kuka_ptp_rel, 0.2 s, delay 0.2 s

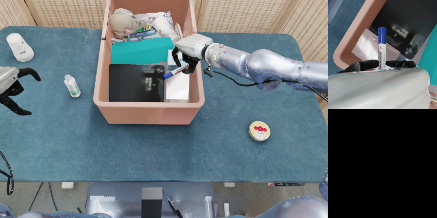R joints 66 -62 27 -91 -4 14 -62, 486 -83 223, -16 24 -96, 82 57 0, 12, tips 3 98 109, -11 115 139, -21 77 98, -34 85 78, -49 82 69. L joints -22 -32 -6 -119 79 53 -7, 341 332 259, 11 -44 -89, 99 -7 15, 89, tips -11 74 138, -1 150 141, 12 80 93, 28 85 80, 45 83 72. Camera 2 7 845, 47 -5 -88, 1 -100 6

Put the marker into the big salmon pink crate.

R: PTP_REL {A1 2.70, A2 -3.61, A3 0.52, A4 5.22, A5 -1.86, A6 -4.82, A7 -0.38}
R: GRIP(0.0)
L: GRIP(95.9)
